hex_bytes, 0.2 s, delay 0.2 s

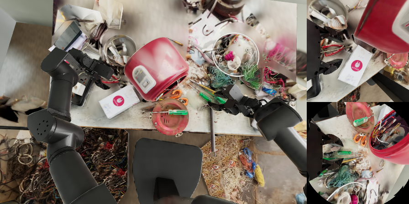R 307 907 170, -43 84 34, 61 -1 79, 49. L -218 899 268, 32 94 -12, -48 5 -88, 69. Camera 975, 0 99 17, 100 0 0

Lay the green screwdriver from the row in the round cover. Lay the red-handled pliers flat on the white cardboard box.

81D81D8CC7FD800806A068C271088D7F579C82DB85
